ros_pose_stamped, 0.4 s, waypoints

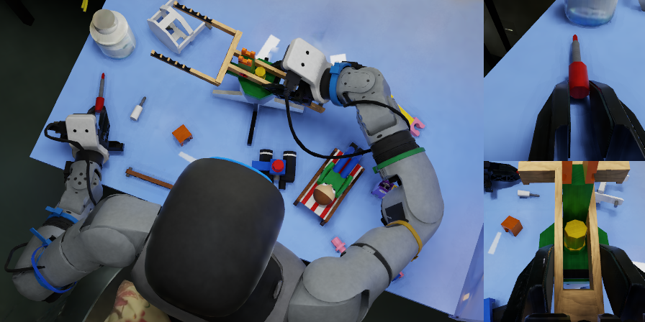R 315 42 155, 0 86 -52, 100 -1 0, 33. L 184 335 18, 88 33 -35, 35 -94 0, 15. Camera -14 -32 1008, 20 8 -98, 36 -93 0
right_pose: {position: {x: 0.3146, y: 0.0422, z: 0.1553}, orientation: {x: -0.618, y: -0.614, z: -0.348, w: 0.347}}
right_gripper: {position: 0.0326}
left_pose: {position: {x: 0.1843, y: 0.3350, z: 0.0183}, orientation: {x: -0.809, y: -0.148, z: -0.560, w: 0.102}}
left_gripper: {position: 0.0147}

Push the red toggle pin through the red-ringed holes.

right_pose: {position: {x: 0.3144, y: 0.0423, z: 0.1555}, orientation: {x: -0.616, y: -0.616, z: -0.348, w: 0.346}}
right_gripper: {position: 0.0000}
left_pose: {position: {x: 0.1829, y: 0.3338, z: 0.0079}, orientation: {x: -0.811, y: -0.146, z: -0.558, w: 0.102}}
left_gripper: {position: 0.0000}
